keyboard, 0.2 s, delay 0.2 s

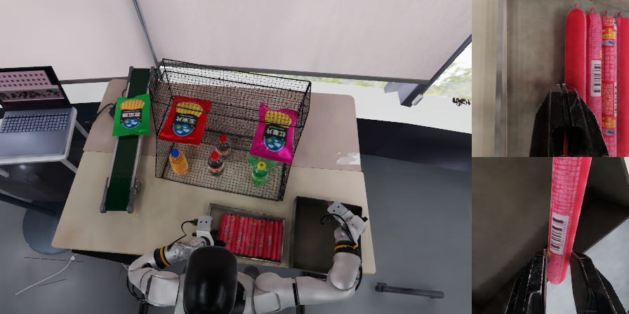R 416 1021 228, 31 94 16, 73 -34 59, 16. L -59 1092 221, 36 79 50, 93 -34 -14, 0. Camera 1113, 1 90 44, 100 -1 0

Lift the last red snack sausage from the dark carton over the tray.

R> x16 L> d4 r12 w2 i2 e1 l5 z38
